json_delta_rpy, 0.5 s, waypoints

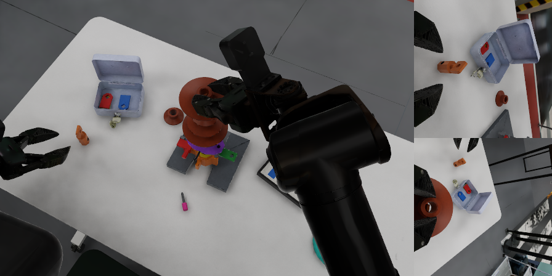R 522 -5 319, 26 72 -64, 94 -34 0, 30. L 367 317 67, 79 -23 -57, -28 -96 0, 49. Camera 157 -213 954, 40 22 -89, 49 -87 0

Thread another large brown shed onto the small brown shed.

{"right": {"position": {"x": 0.8, "y": -1.1, "z": -18.8}, "rotation": {"roll": 0.1, "pitch": 0.0, "yaw": -0.1}, "grip": 0.18}, "left": {"position": {"x": -0.1, "y": -0.1, "z": 0.0}, "rotation": {"roll": 0.1, "pitch": 0.0, "yaw": 0.0}, "grip": 0.52}}
